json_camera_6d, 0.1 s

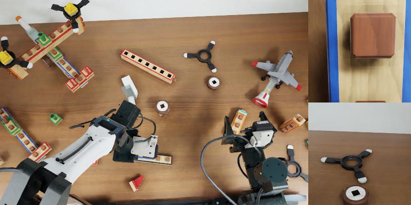R 258 46 738, -11 -88 46, 99 -10 4, 96. L -65 167 843, 25 40 88, -11 91 -39, 32. Camera 893, -1 -36 -93
{"right": {"position": [0.258, 0.046, 0.738], "rotation": [-0.014, -0.456, -0.890, 0.994, -0.101, 0.036], "gripper": 0.096}, "left": {"position": [-0.065, 0.167, 0.843], "rotation": [0.961, 0.001, -0.276, -0.113, 0.914, -0.389], "gripper": 0.032}}

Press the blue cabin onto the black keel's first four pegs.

{"right": {"position": [0.258, 0.046, 0.738], "rotation": [-0.013, -0.456, -0.890, 0.994, -0.101, 0.037], "gripper": 0.096}, "left": {"position": [-0.066, 0.166, 0.834], "rotation": [0.961, 0.011, -0.275, -0.118, 0.920, -0.374], "gripper": 0.000}}
